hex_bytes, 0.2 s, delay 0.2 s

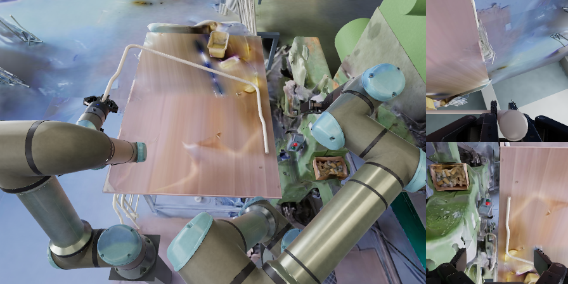R 353 623 533, 1 88 48, -100 -1 2, 88. L -443 812 763, -12 39 91, -94 -34 3, 18. Camera 1084, 2 83 56, 100 -2 0

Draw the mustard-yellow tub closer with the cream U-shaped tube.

8008008008008008000007897F581E7F780C81CFFF
